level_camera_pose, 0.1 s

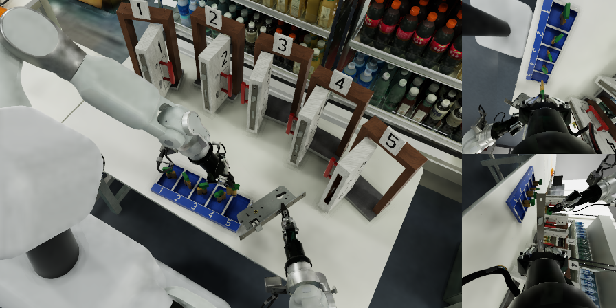R 147 1041 431, -12 25 96, -15 -96 24, 20. L 5 1026 495, 47 87 -10, 19 1 98, 9. Camera 1179, 0 86 51, 100 0 0
R537760358488525596485404524020 L501756374547587490519501598009

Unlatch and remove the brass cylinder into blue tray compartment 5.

R539761357493523597501403523000 L503759373547588491519500598000
